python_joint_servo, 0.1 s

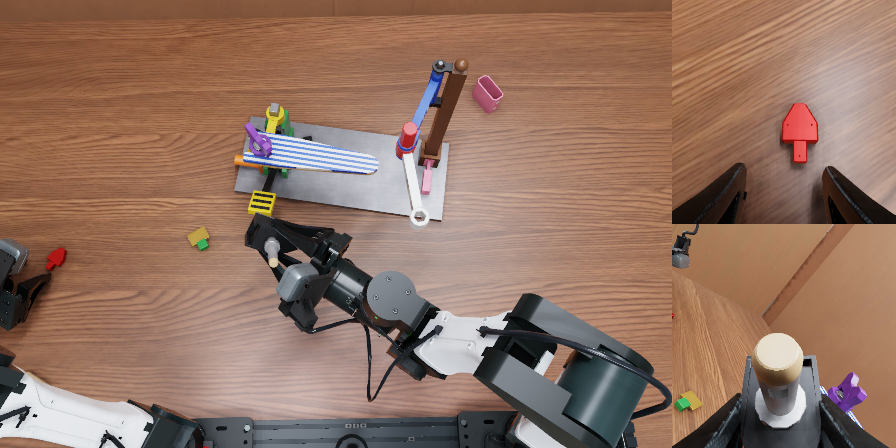R joints 54 100 27 76 -2 -40, 257 107 188, 56 83 5, 61 -46 64, 40. L joints 63 118 69 -42 45 96, 261 507 27, 63 -33 -70, -52 -85 -6, 42. Camera 27 32 912, 33 -1 -95, -2 -100 0
right.servo_j([0.942, 1.744, 0.478, 1.318, -0.041, -0.698])
right.gripper.move(0.040)
left.servo_j([1.100, 2.058, 1.205, -0.732, 0.783, 1.684])
left.gripper.move(0.042)

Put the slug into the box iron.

right.gripper.move(0.000)
left.servo_j([1.074, 2.073, 1.175, -0.707, 0.783, 1.661])
